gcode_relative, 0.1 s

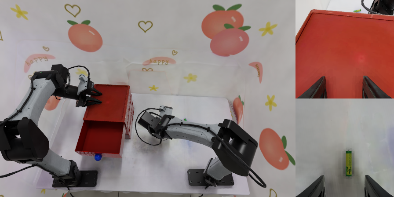R 239 -106 71, 50 -13 -85, -24 -97 0, 44. L 312 191 229, 9 -83 -55, -99 -10 0, 41. Camera -89 -44 866, 52 2 -85, -1 -100 -2

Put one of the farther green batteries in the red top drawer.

T1 G91 G1 X1.5 Y-2.5 Z-12.8 A0.0 B0.7 C-0.2 S31.0
T2 G91 G1 X0.0 Y0.0 Z0.0 A0.0 B0.0 C0.0 S39.9
